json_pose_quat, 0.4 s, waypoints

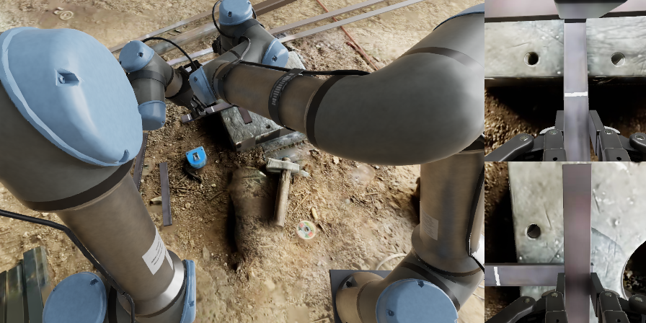R 601 36 106, 0 0 -100, 39 -92 0, 25. L 556 144 88, 16 -39 -91, -92 -38 0, 25. Camera 56 11 831, 40 0 -92, 2 -100 1
{"right": {"position": [0.601, 0.036, 0.106], "rotation": [0.001, -0.980, -0.197, 0.002], "gripper": 0.025}, "left": {"position": [0.556, 0.144, 0.088], "rotation": [0.119, 0.813, -0.542, 0.177], "gripper": 0.025}}

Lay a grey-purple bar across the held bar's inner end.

{"right": {"position": [0.602, 0.036, 0.101], "gripper": 0.000}, "left": {"gripper": 0.000}}
